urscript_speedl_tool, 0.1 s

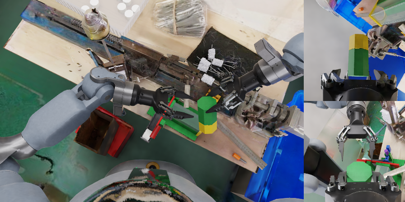R 175 771 202, -70 65 -30, 8 49 87, 58. L 124 781 196, 97 15 -17, 8 49 87, 80. Camera 1044, 0 96 27, 100 0 0

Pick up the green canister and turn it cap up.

speedl(in_tool([0.000, 0.000, 0.000, 0.00, 0.00, 0.00]), a=5) # right
rq_move(139) # right
speedl(in_tool([0.003, -0.008, 0.018, 0.00, 0.00, 0.00]), a=5) # left
rq_move(58) # left
